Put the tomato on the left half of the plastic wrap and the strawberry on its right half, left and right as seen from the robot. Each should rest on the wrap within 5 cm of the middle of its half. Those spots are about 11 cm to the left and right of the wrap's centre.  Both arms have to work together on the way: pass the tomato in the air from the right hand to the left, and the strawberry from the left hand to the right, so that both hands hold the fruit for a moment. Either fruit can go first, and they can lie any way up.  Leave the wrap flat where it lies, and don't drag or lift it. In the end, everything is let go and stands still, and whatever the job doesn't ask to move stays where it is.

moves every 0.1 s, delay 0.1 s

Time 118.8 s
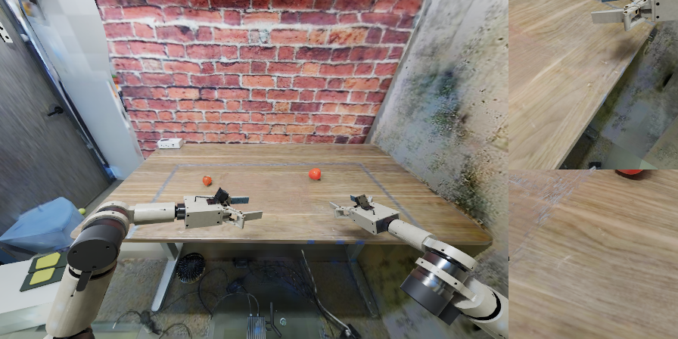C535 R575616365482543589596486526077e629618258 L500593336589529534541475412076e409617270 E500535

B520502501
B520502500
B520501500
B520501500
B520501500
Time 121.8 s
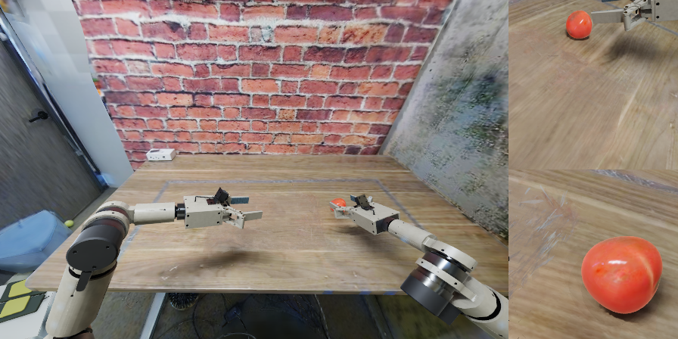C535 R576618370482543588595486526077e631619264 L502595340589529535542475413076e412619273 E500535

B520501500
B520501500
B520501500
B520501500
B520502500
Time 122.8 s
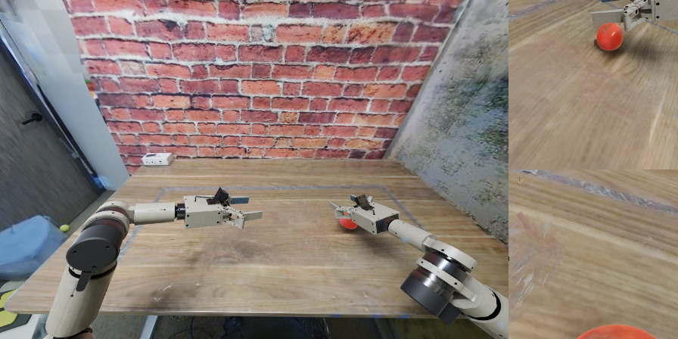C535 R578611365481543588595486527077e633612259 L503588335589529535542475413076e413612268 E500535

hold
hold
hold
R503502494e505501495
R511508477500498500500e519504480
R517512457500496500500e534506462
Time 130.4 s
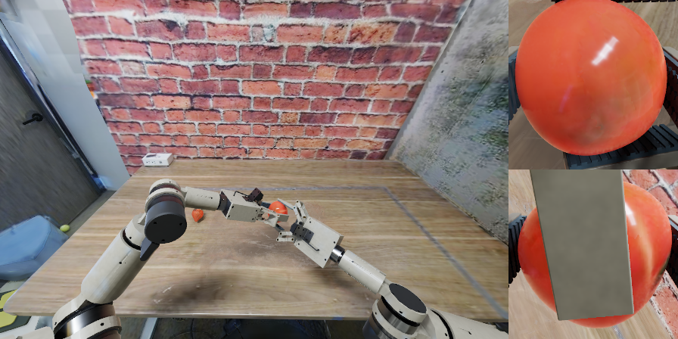C535 R514596340435509575546426548062e623614262 L521598338580552530547478414057e425597275 E500534

R499499499500500500513
R500500500
hold
hold
hold
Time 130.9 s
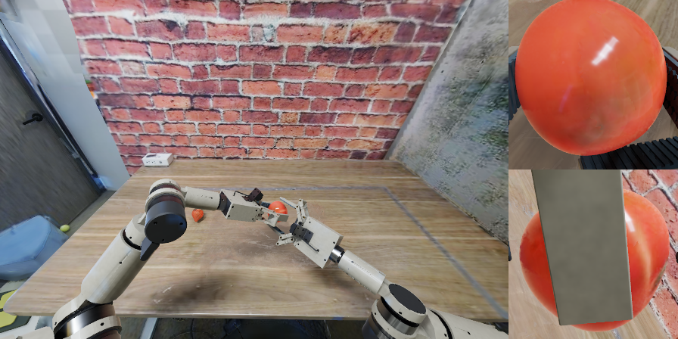C535 R514596340435509575546426549075e625614260 L520598338580552530547478415057e425597275 E500534

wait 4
R506499492e506502496
R519495474e519503487
R528493462e528503481
R523494468e523502484
R510498486e510500493
R502500498
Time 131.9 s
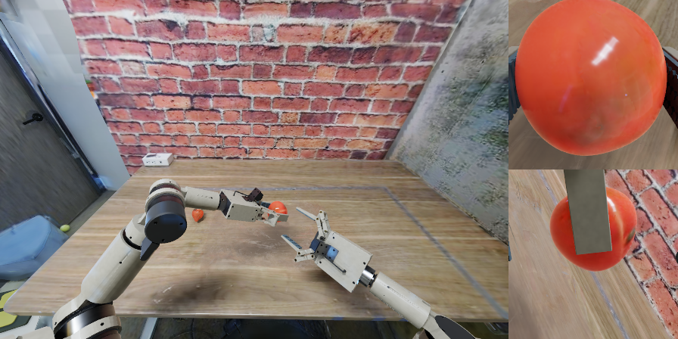C535 R524593327435509576546426548075e632615255 L521598338580552530547478414057e424596276 E500535

hold
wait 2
L484520502497499508490e494498504
L445561508491497525490e480491515
L410579513486493535490e469484521
L418555511488493527490e474485517
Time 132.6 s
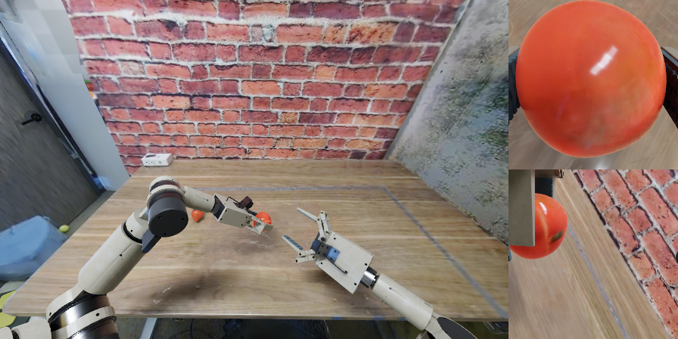C535 R523593327435509575546426548075e632615255 L498620341557578525558483420057e420594279 E500535

L463519505495497511490e489493507
L494502501
hold
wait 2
L500504500
L500508500
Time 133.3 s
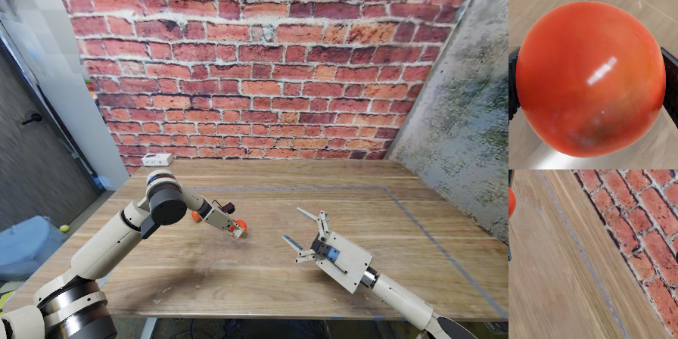C535 R523593327435509575546426548075e632615255 L489626342549584523561486422057e415592282 E500535

L499508500
L500506500
L500503500501500500519
L499502500500500500519
L500501500500500500515
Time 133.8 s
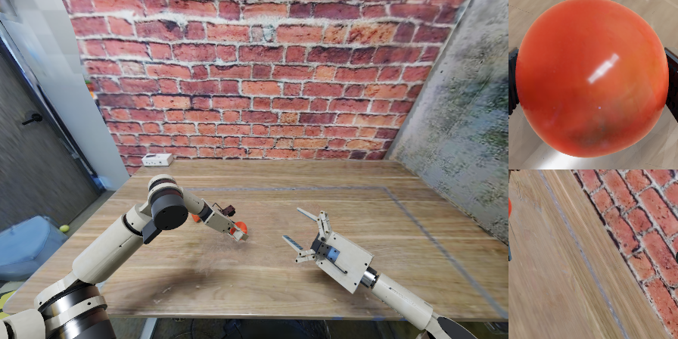C534 R523593327435509575546426548075e632615255 L489628342549584523562486422071e415593281 E500535

hold
hold
hold
hold
L500495500
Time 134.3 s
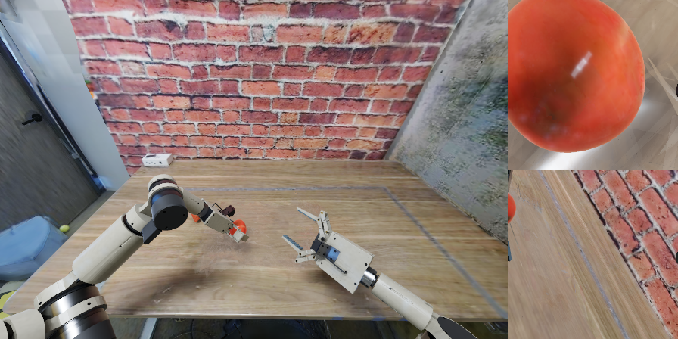C534 R523593327435509575546426548075e632615255 L489628342549584524561486422074e414593282 E500535

L500489500
L500486500e497489507
L500486500e497488507
L499486501
L500486500
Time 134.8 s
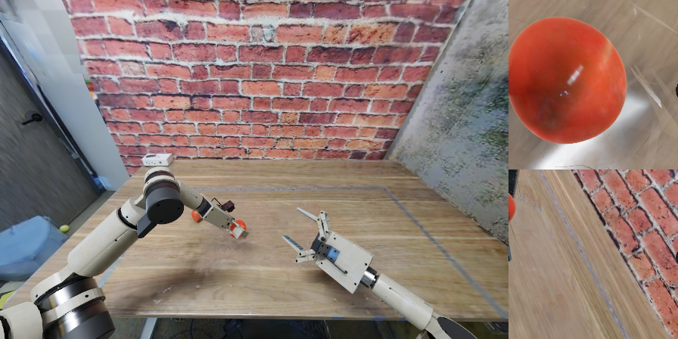C534 R523593327435509575546426548075e632615255 L489620342549584524561486422074e414589284 E500535

L500486500
L500490501
L500496501
hold
hold
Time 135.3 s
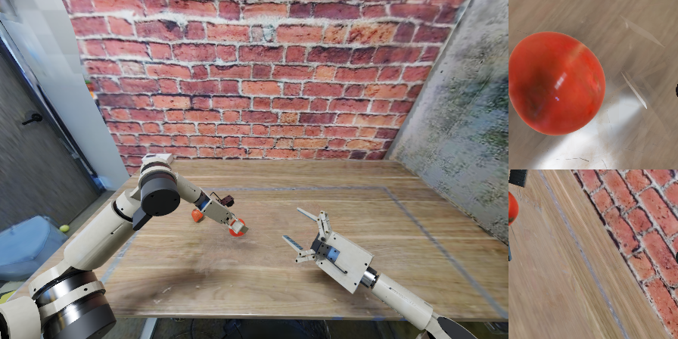C534 R523593327435509575546426548075e632615255 L489617342549584524561486422074e412588284 E500535

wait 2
L488499506500498500500e496502500
L457496520502491500500e484511499
L420495532504484500500e472521496
L397496533505479501500e466525492
L399497525505479502500e468522491
L430498512503486501500e479514493
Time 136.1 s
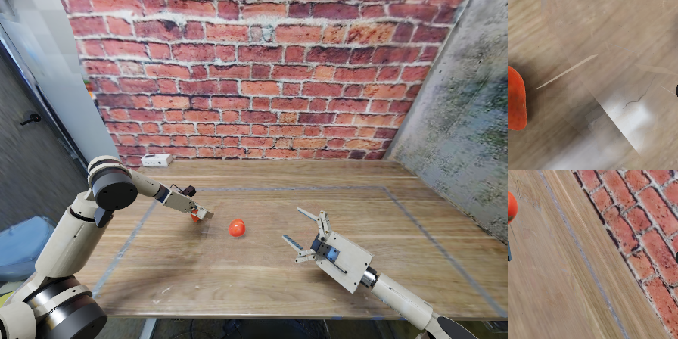C534 R523593327435509575546426548075e632615256 L448614356538582543582492443074e403594282 E500535

L472500503501495500500e492506497
L495501501
hold
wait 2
L502505502501502501500e501502499
L507514508503506503500e504506496
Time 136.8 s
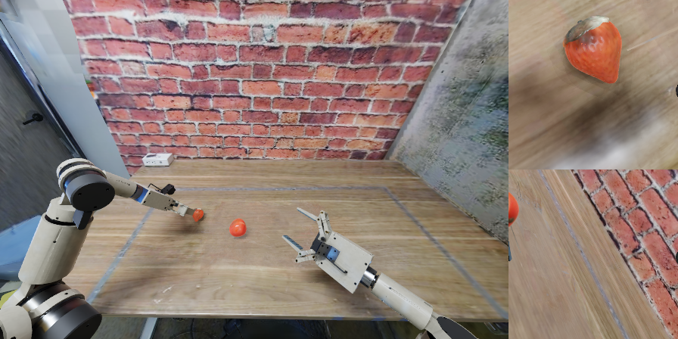C535 R523593327435509575546426548075e632615255 L442616358536581546583495444074e400599280 E500535

L512525513505510504500e506510493
L513531515507512505500e506513491
L511531512506511506500e506512492
L508522506503507504500e504507495
L503509502e502503498
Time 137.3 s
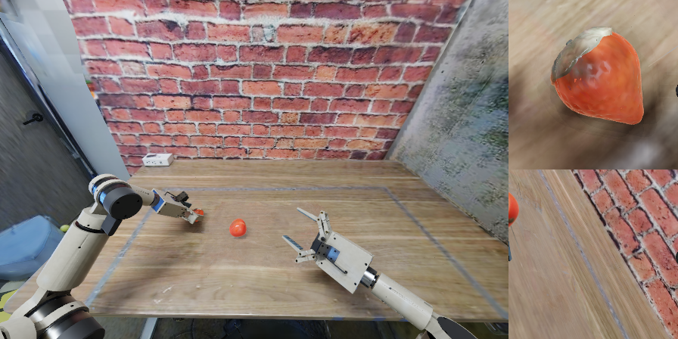C534 R523593327435509575546426548075e632615255 L447628364537580547572507431074e402602278 E500534

L500502500
hold
hold
hold
L500501500500500500460
L500501500500500500460
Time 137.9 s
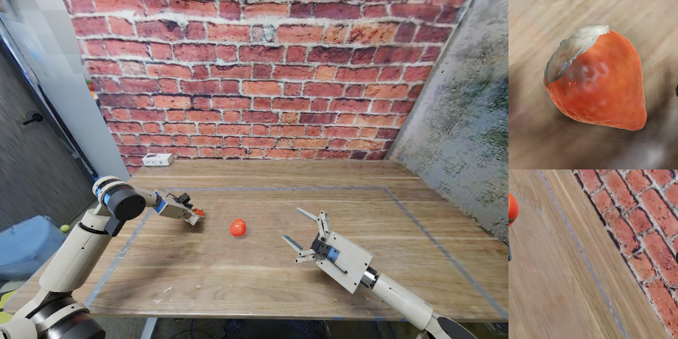C534 R523593327435509575546426548075e632615255 L447628364537580547572507431067e402602277 E500534

L500500500500500500460
L500500500500500500478
L500500500500500500487
L500500500500500500487
L500501500500500500487
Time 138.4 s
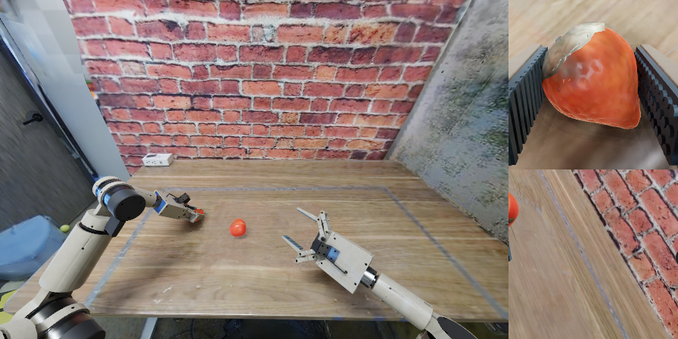C534 R523593327435509575546426548075e632615255 L447628364537580547572507431040e402602278 E500534

L500495500
L501488500
L501485501
L500486501
L500486500
L500486500
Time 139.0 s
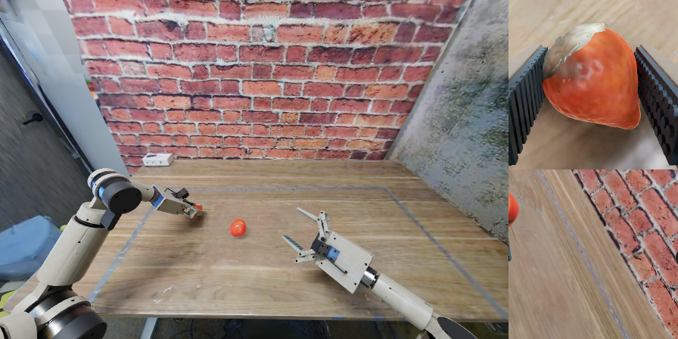C534 R523593327435509575546426548075e632615255 L447621364537580547572507431040e403599280 E500534

L500486500
L500487500
L501493501
L501498501
hold
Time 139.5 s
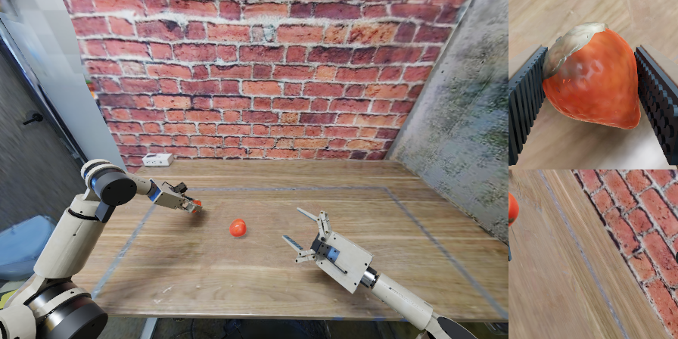C534 R523593327435509575546426548075e632615255 L447617364537580547572507431040e406596281 E500534

hold
L522498497501502496490e506502499
L578489486502508487490e521504495
L633476467501515477490e537504491
L653462447499517472490e545502488
L634456438498515473490e541501487
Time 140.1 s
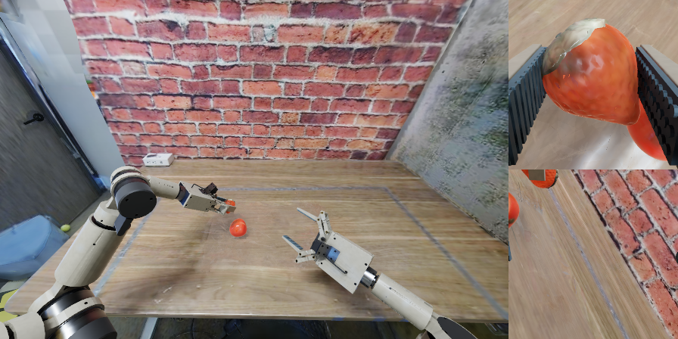C534 R523593327435509575546426548075e632615255 L496606351568563539558488419040e414597279 E500534

L584466452498511482490e527501490
L531487480498505494490e511499496
L505498497
hold
hold
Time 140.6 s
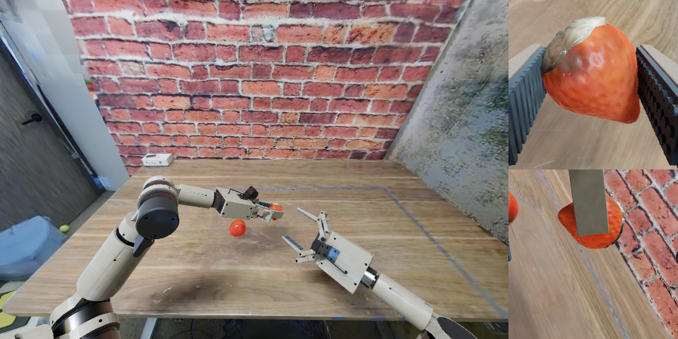C534 R523593327435509575546426548075e631615256 L517597339580552530547478414040e424597276 E500534

hold
R497502504e497501501
R489504515e489500507
R481506526e482498513
R477506530e478497515
R480506528e480497513
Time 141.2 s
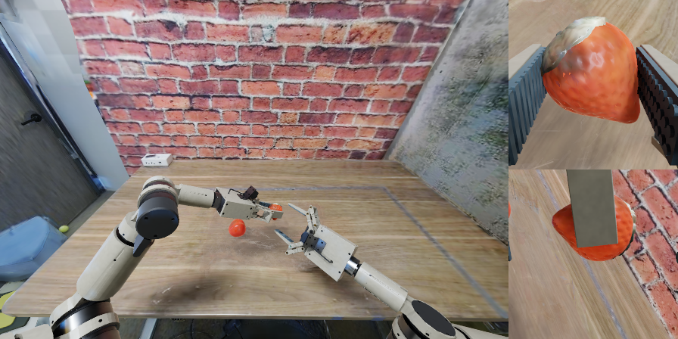C534 R516596337435509575546425548075e626614259 L517597339580552530547478414040e424597276 E500534

R487503518e487497509
R495501507e495499504
hold
hold
hold
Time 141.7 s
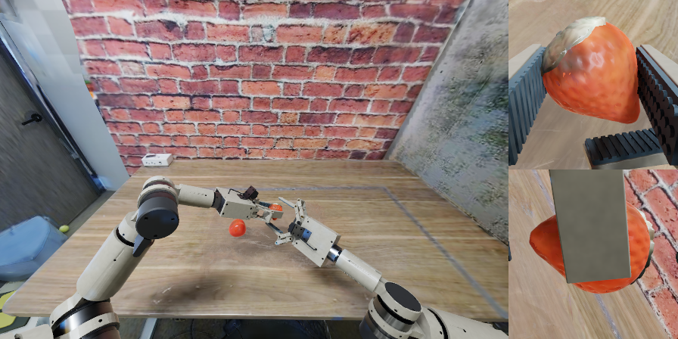C534 R513597341435509575546425548075e622613262 L517597339580552530547478414040e424597276 E500534

hold
R500500500500500501460
R500500500500500500460
R500500500500500500460
R500499500500500500476
R500500500500500500484
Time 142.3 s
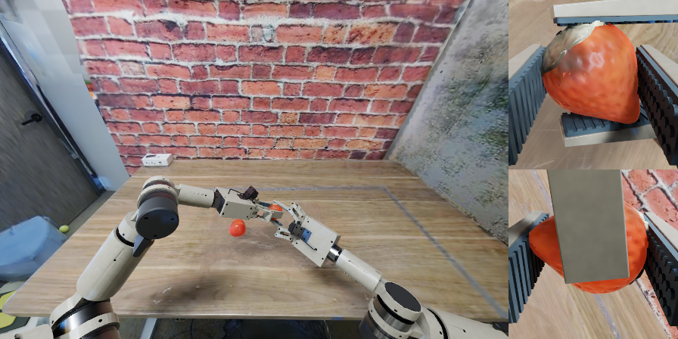C534 R513597341435509576546426548042e622614262 L517597339580552530547478415040e424597276 E500534

R499500500500500500484
R500500500500500500484
hold
hold
L500500500500500500536
L500500500500500500536
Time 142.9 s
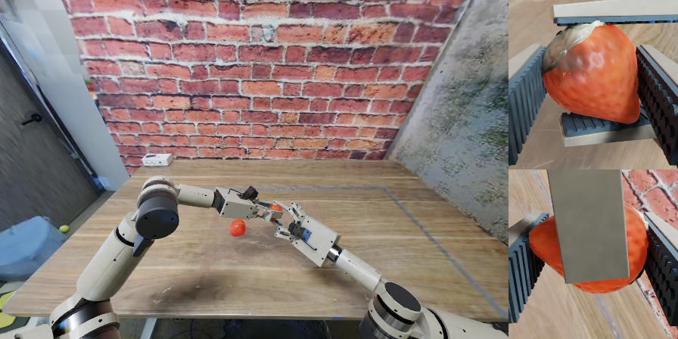C534 R513597341435509575546426548042e622614262 L517597339580552530547478415046e424597276 E500534

L500501500500500500529
L500501500500500500511
hold
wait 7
R509505507494504504490e498503498
R531520521479513514490e496509491
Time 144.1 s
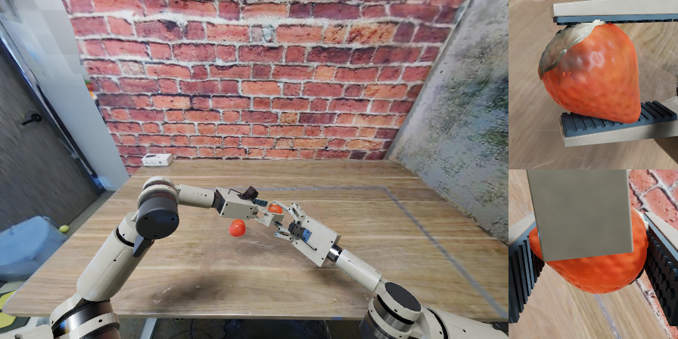C534 R517599344439512578554433552042e621616259 L517597339580552530547478415075e424597276 E500534

R552542528463522524490e493515484
R559560520457526527490e491517480
R550563505460523524490e491516480
R531544497473515516490e494511486
R511517497490506506490e497504495
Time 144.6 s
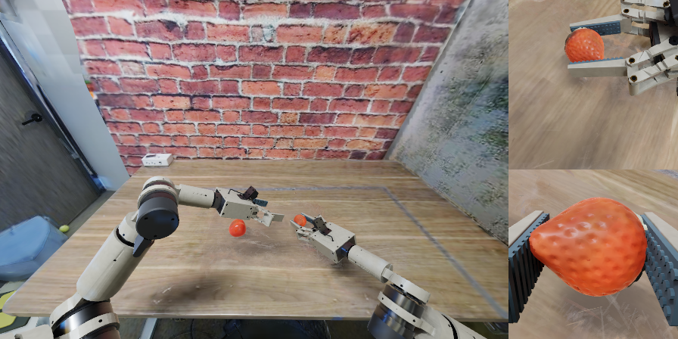C534 R540624350459544580587494548042e618621253 L517597339580552530547478414075e424597276 E500534

R501503499
hold
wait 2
R500504500
R500508500
R500508500
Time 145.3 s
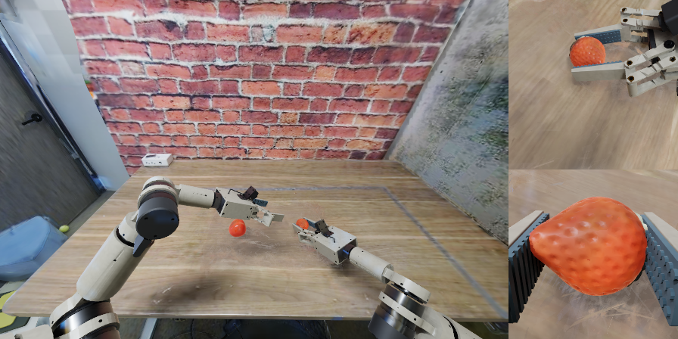C534 R540626350459544580588495548042e617622251 L517597339580552530547478414075e424597276 E500534

R500506500
R500503500500500500534e495504494
R500501500500500500534e495504495
R500501500500500500528
R500501500500500500511
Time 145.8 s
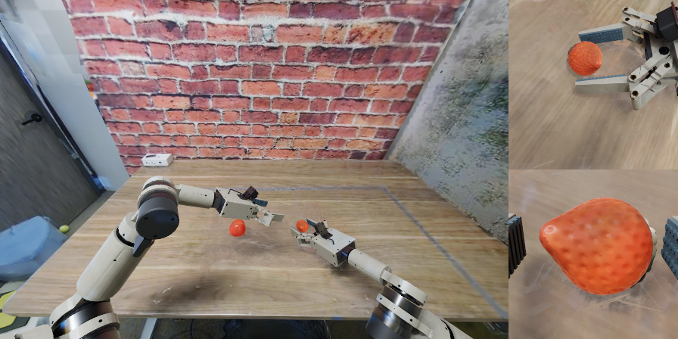C534 R540628350459544580588495548075e616623250 L517597339580552530547478414075e424597276 E500534

hold
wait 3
R500494500
R500488500
R500485500
R500485500
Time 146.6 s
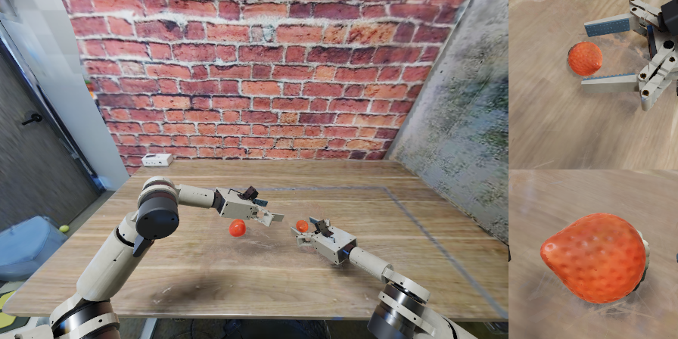C534 R541624350459544580588495548076e616622252 L517597339580552530547478414075e424597276 E500534

R500486500
R500486500
R500485500
R499489500e493499503
R499490500e492500503
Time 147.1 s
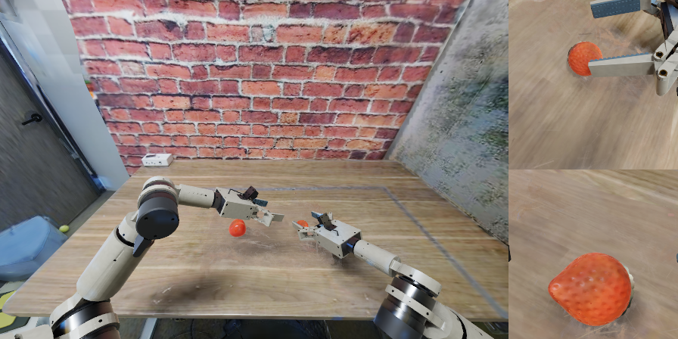C534 R541617350459544580588495548076e615620256 L517597339580552530547478415075e424597276 E500534

R500488500
R500485501
R499488500
R499495500
hold
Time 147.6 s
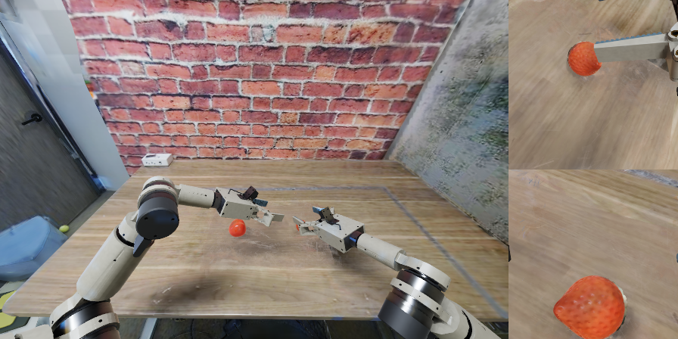C534 R540611350459544580588495548076e613619258 L517597339580552530547478415075e424597276 E500534

hold
hold
hold
hold
hold
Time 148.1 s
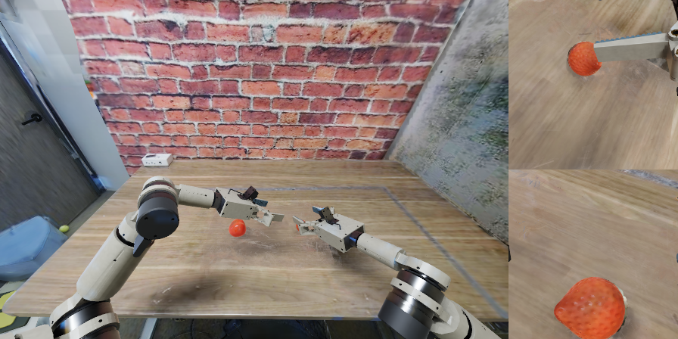C534 R540611350459544580588495548076e613619258 L517597339580552530547478415075e424597276 E500534

hold
hold
hold
hold
hold
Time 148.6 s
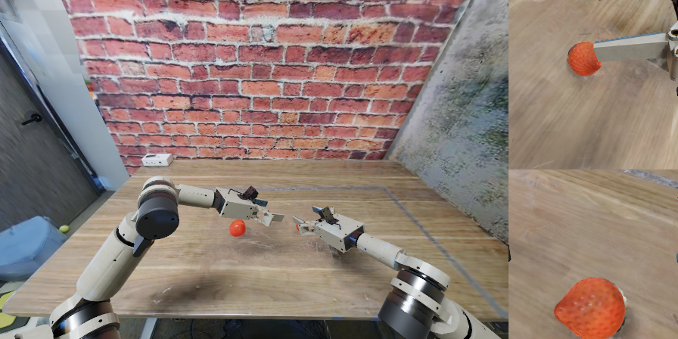C534 R540611350459544580588495548076e613619258 L517597339580552530547478415075e424597276 E500534

hold
hold
hold
hold
hold
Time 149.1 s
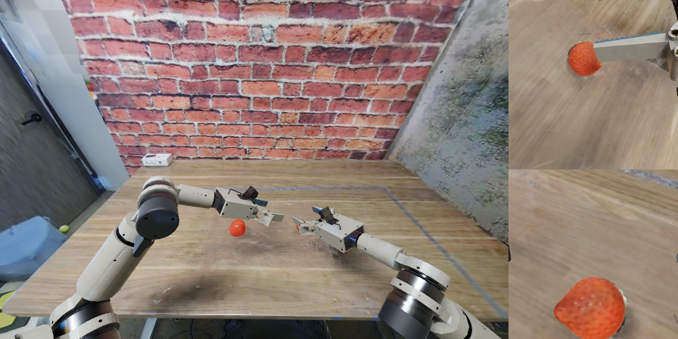C534 R540611350459544580588495548076e613619258 L517597339580552530547478415075e424597276 E500534

done
